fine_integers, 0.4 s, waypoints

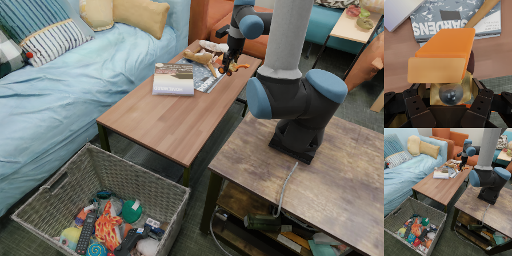R 382 -264 145, 2 -4 -100, -8 -100 4, 69. Camera 37 680 725, 33 -62 -71, -84 -54 7
38249,-26401,14544,30972,-1255,412,6858

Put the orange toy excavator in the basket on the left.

40215,-5948,14586,30674,-173,770,2886
